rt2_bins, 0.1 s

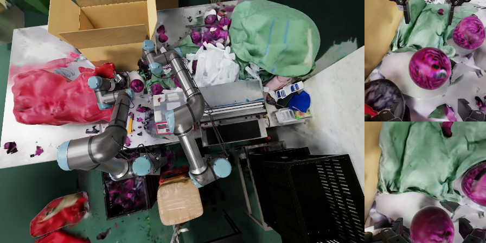R 675 321 131, -15 34 -93, -80 -59 -9, 88. L 564 449 142, 33 -19 -93, -75 -64 -13, 88. Camera 72 -4 1198, 22 1 -98, 2 -100 -1

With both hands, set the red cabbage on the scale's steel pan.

0 128 128 128 128 128 128 0 128 128 128 127 128 128 0
